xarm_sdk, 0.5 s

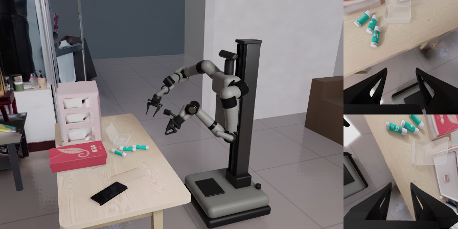R 516 -135 142, 48 23 -85, 85 -37 37, 44. L 449 17 76, 64 -27 -72, -40 -92 -1, 69. Base. Camera 982 1677 824, -30 -89 -34, -95 32 0
right.set_servo_cartesian([516.0, -135.4, 142.3, 156.2, -22.0, 75.9])
right.set_gripper_position(418)
left.set_servo_cartesian([448.8, 16.8, 76.3, -179.5, -44.3, -23.7])
left.set_gripper_position(652)
base.move(0.0, 0.0, 0.0)

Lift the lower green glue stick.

right.set_servo_cartesian([516.1, -135.5, 142.5, 156.1, -22.0, 75.9])
right.set_gripper_position(424)
left.set_servo_cartesian([448.8, 16.8, 76.3, -179.4, -44.3, -23.7])
left.set_gripper_position(663)
base.move(24.2, 8.7, -0.3)
